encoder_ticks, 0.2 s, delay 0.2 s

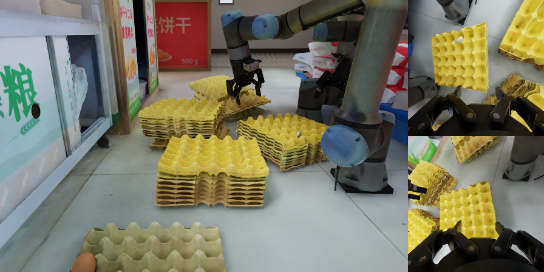R joints 169 -100 120 -105 -117 -28, 57 59 209, 42 -18 -89, -87 -36 -34, 88. L joints 46 -95 114 -107 -108 19, 340 49 210, -24 -19 -95, 85 43 -30, 87. Camera 443 1166 453, 6 -94 -33, -100 -6 0
3973,908,3416,857,717,1728,88,2572,970,3343,832,820,2270,87

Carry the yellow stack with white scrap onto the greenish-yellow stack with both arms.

4060,967,3402,836,680,1736,88,2550,976,3343,817,806,2230,88
